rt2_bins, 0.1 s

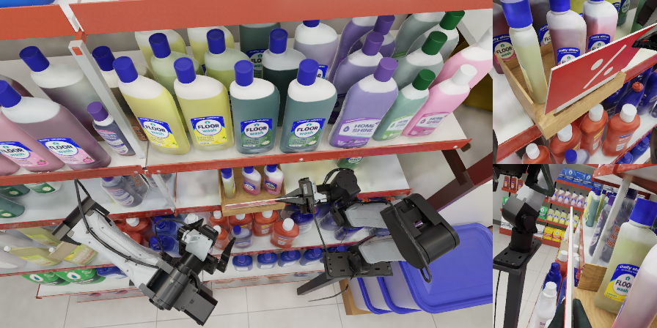R 161 -59 183, -10 99 2, 96 10 27, 3. L 60 122 226, 79 -49 -36, -53 -85 0, 97. Camera -136 41 959, 48 -1 -88, -3 -100 -1

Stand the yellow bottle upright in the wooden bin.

0 128 128 127 128 129 128 255 128 128 128 128 128 128 0
